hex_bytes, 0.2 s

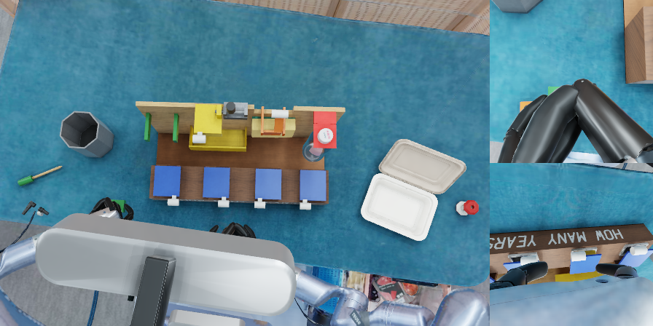R -30 963 18, -12 87 49, -99 -14 -1, 57, tips -20 86 127, -34 129 146, -35 76 91, -47 74 74, -60 69 60. L -322 1036 74, 1 89 45, 100 0 -3, 45, tips 10 91 125, 30 123 148, 31 83 91, 43 85 73, 56 79 58. Camera 1107, 0 98 17, 100 0 0

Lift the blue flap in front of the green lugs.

829A4795174486D81E63280080080080080080080080080080080080080080080087E7EC7AC8008067F7BA0800800800800800800800800800800800800800800800
